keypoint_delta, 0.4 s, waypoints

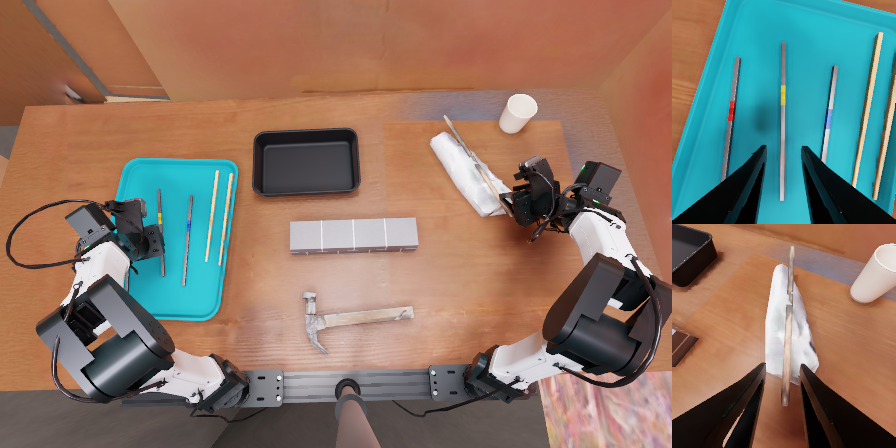R 384 806 373, -32 73 60, 89 2 46, 35. L -438 849 286, -9 88 47, 98 -1 21, 36. Camera 913, -1 94 35, 100 1 0

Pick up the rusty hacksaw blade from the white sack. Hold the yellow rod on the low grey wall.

R500501500505499503497499499 L500501502494500500503499502
